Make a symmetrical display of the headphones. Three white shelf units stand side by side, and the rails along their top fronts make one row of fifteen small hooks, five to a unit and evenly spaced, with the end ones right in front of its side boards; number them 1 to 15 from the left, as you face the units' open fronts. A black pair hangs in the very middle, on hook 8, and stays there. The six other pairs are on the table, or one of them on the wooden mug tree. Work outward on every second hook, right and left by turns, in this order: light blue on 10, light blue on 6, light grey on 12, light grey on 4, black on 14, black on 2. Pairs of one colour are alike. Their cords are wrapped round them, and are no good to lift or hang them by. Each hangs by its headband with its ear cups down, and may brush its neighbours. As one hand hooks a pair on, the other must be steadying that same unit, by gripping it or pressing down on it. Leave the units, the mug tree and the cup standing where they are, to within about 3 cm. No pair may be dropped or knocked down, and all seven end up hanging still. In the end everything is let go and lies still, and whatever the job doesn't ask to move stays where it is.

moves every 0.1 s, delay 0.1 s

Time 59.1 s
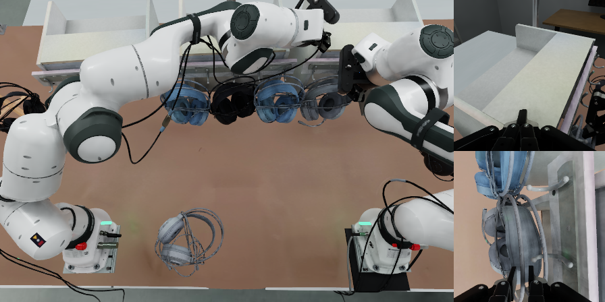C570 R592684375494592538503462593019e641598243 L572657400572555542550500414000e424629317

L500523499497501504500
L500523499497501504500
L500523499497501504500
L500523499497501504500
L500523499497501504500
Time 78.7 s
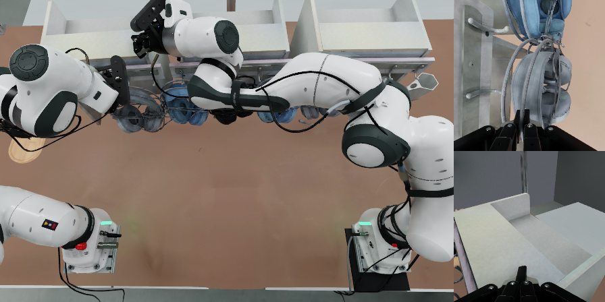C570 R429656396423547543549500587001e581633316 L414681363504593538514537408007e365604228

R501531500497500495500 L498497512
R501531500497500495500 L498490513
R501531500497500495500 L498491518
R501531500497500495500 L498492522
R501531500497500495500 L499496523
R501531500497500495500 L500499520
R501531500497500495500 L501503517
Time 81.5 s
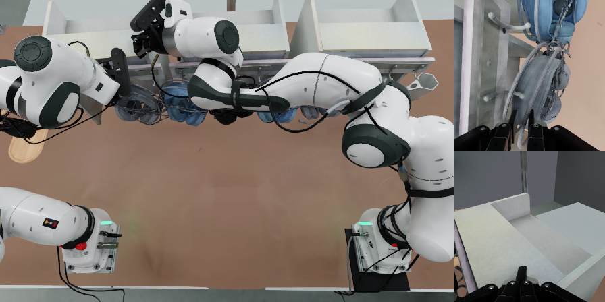C570 R429656396423547543549500587001e581633316 L413682370503592539516538409018e367601234

R501531500497500495500 L500502501
R501531500497500495500 L500502501
R501531500497500495500 L500502501
R501531500497500495500 L500502501
R501531500497500495500 L500502501
R501531500497500495500 L500491496
R501531500497500495500 L500479492
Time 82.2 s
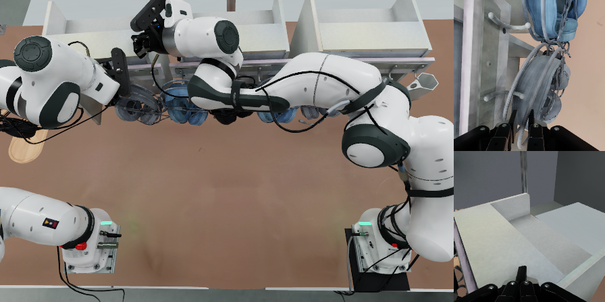C570 R429656396423547543549500587001e581633316 L413682370503592539516538409018e367601234

R503522499497500495500 L501466485497498498500
R504513498497500495500 L503455477496497496500
R511490495497500495500 L509450467492493491500
R518467493497500495500 L516448459489491485500
R543457486495500492524 L521452453486489482500
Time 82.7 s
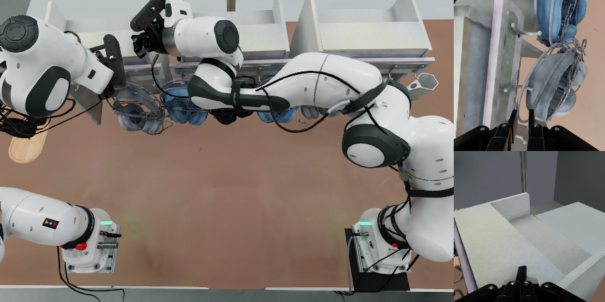C570 R430656396423547543549499587001e582631316 L413670368504594535523533408018e367601233

R566450480493499491524 L524457450484489481500
R587457474491498488524 L523465453484490483500
R601467467492496485511 L522470457485492484500
R606476462492496484500 L519478463488495488500
R607483458493495484500 L517484468491497490500
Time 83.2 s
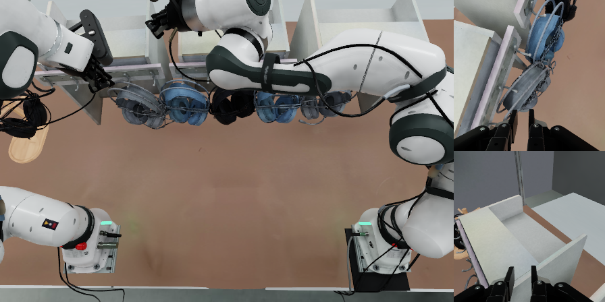C570 R450638394427556540550504586025e598613310 L418656359517596522542513410018e364602231

R605486458494495484500 L515491472493500493500
R604486459494495485500 L513496475495501494500
R602484460494496485500 L512498477495502495500
R600482460494496486500 L512499477496503496500
R598482461494496487500 L512499478496503496500
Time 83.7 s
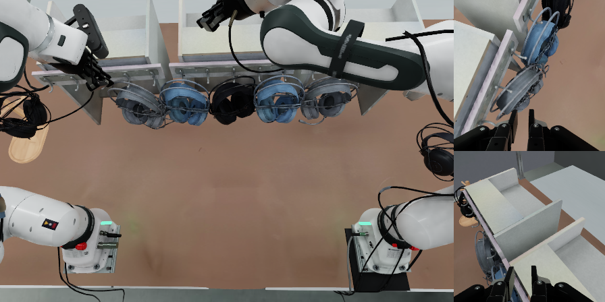C570 R486630385437571531548505587025e619596291 L419653357520596519546508412018e364602231

R597483462494495489500 L512498478496503496500
R597489463495495490500 L509498481497503497500
R595495463495494491500 L504497486499502498500
R594504463495494492500 L501498492
R592511462495494493500e522507438 L499499496
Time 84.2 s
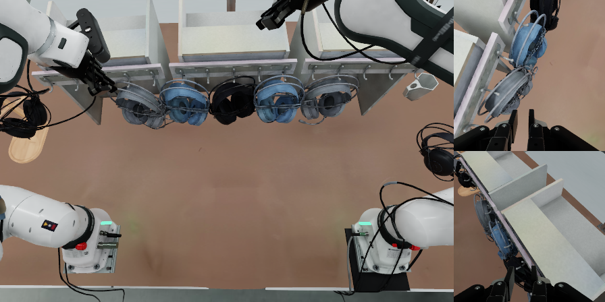C570 R523624377448582524548505587025e631592269 L422652352523596515543503410018e362603231

R589521462495494495500e521510438 L498501498
R586528462496494496500 L499504500
R582536463497494497500 L499505500
R579541463498494498500 L499504501
R576545463498495499500 L500502501
